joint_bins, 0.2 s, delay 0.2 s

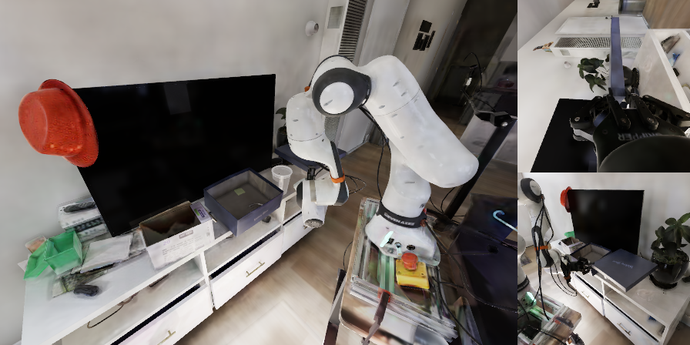R joints 27 44 -14 -148 -96 92 102, 360 -217 215, 37 -92 9, 1 -9 -100, 29. Camera 147 682 742, 42 -74 -53, -86 -51 3

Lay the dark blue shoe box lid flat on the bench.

122 147 130 140 126 128 136 0
